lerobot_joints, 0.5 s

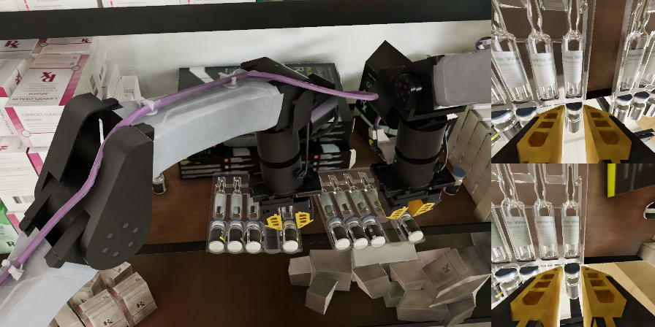R joints 10 105 67 -54 7 7, 308 -278 49, -1 -13 -99, 6 -99 13, 20. L joints -49 148 135 -75 11 -46, 305 -94 44, -12 -15 -98, -5 -99 16, 20. Camera -86 6 569, 70 -6 -71, -8 -100 0
{"right_j1.pos": 9.7, "right_j2.pos": 104.7, "right_j3.pos": 67.0, "right_j4.pos": -54.4, "right_j5.pos": 7.0, "right_j6.pos": 6.5, "right_grip.pos": 21, "left_j1.pos": -49.1, "left_j2.pos": 147.7, "left_j3.pos": 135.3, "left_j4.pos": -75.3, "left_j5.pos": 11.0, "left_j6.pos": -45.9, "left_grip.pos": 21}

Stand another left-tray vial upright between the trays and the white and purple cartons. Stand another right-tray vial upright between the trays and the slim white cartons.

{"right_j1.pos": 10.1, "right_j2.pos": 94.5, "right_j3.pos": 62.2, "right_j4.pos": -49.4, "right_j5.pos": 8.5, "right_j6.pos": 7.3, "right_grip.pos": 8, "left_j1.pos": -51.2, "left_j2.pos": 134.5, "left_j3.pos": 122.4, "left_j4.pos": -62.8, "left_j5.pos": 3.4, "left_j6.pos": -46.9, "left_grip.pos": 8}
